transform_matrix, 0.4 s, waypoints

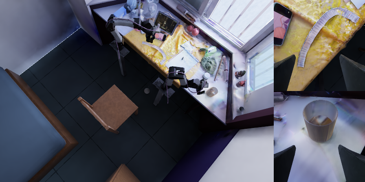R 235 -629 88, 59 -76 -26, -79 -61 -1, 86. L 222 73 223, 45 -52 -73, -76 -65 0, 86. Camera -580 -503 1650, 21 20 -96, 70 -71 0
right matrix: 0.155 -0.791 0.592 0.235 -0.215 -0.612 -0.761 -0.629 0.964 -0.009 -0.265 0.088; gripper: 0.086
left matrix: 0.475 -0.759 0.445 0.222 -0.549 -0.651 -0.524 0.073 0.688 0.004 -0.726 0.223; gripper: 0.086

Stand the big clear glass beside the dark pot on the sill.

right matrix: 0.169 -0.791 0.588 0.265 -0.226 -0.612 -0.758 -0.680 0.959 -0.005 -0.282 0.042; gripper: 0.087
left matrix: 0.476 -0.758 0.445 0.222 -0.549 -0.652 -0.523 0.073 0.687 0.005 -0.726 0.223; gripper: 0.087
